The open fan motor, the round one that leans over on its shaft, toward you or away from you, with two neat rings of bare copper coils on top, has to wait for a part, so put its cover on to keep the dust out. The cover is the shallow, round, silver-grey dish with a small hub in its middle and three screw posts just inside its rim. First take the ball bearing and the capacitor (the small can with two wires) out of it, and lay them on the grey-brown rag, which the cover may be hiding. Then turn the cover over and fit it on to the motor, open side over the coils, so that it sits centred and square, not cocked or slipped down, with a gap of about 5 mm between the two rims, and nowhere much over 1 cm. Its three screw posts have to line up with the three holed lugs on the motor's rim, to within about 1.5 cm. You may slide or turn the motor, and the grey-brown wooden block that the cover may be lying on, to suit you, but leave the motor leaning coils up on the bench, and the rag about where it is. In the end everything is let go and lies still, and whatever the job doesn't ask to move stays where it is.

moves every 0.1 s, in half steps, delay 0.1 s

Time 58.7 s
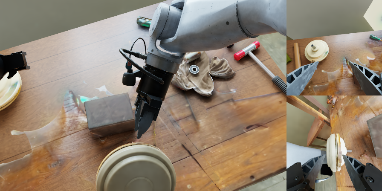C562 R496657307468559426485574565046e561568318 L422640339489584553597497524083e407595231

R512484512
R509492504
R507500494
R507502490
R507502490
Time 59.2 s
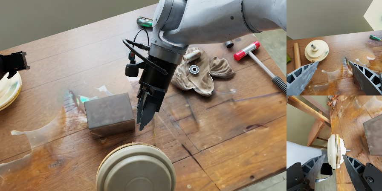C562 R497654311467559426485574566046e562568318 L422640339489584553597497524083e407595231

R507502490
R507502490
R503500493
R503500495
R502502496
hold
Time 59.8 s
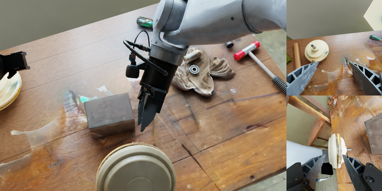C562 R498655310468558425485575565046e562568318 L422640339489584553597497524083e407595231

hold
hold
hold
hold
hold
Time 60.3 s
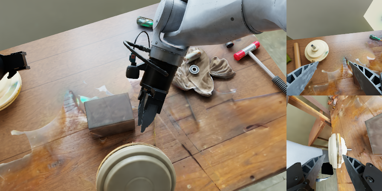C562 R498655309468558425485575564046e562568318 L422640339489584553597497524083e407595231

hold
hold
hold
hold
hold
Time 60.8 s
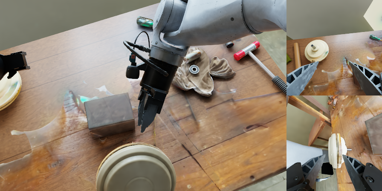C562 R498655309468558425485575564046e562568318 L422640339489584553597497524083e407595231

hold
hold
hold
hold
hold
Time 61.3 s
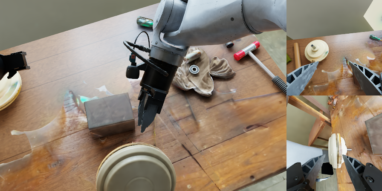C562 R498655309468558425485575564046e562568318 L422640339489584553597497524083e407595231

done
